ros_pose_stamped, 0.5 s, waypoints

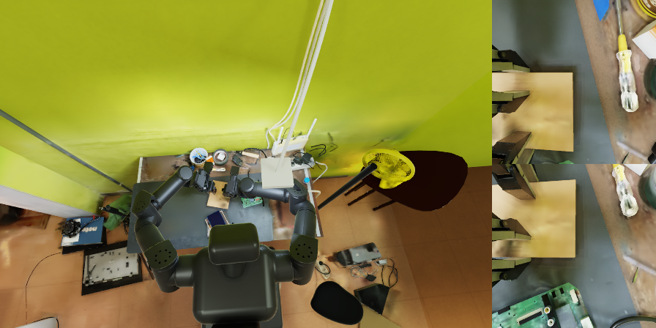R 392 46 36, 4 16 -99, -21 -96 -16, 25. L 416 147 35, -4 -15 -99, -21 -97 16, 27. Camera 13 -34 1352, 40 -2 -92, -5 -100 1
right_pose: {position: {x: 0.3916, y: 0.0458, z: 0.0359}, orientation: {x: -0.991, y: 0.108, z: -0.009, w: 0.081}}
right_gripper: {position: 0.0254}
left_pose: {position: {x: 0.4160, y: 0.1473, z: 0.0355}, orientation: {x: 0.991, y: -0.107, z: -0.012, w: 0.078}}
left_gripper: {position: 0.0267}

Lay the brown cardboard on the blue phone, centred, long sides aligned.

right_pose: {position: {x: 0.3062, y: 0.0861, z: 0.0641}, orientation: {x: -0.991, y: -0.098, z: 0.009, w: 0.089}}
right_gripper: {position: 0.0238}
left_pose: {position: {x: 0.2885, y: 0.1803, z: 0.0624}, orientation: {x: 0.992, y: 0.098, z: 0.009, w: 0.084}}
left_gripper: {position: 0.0239}
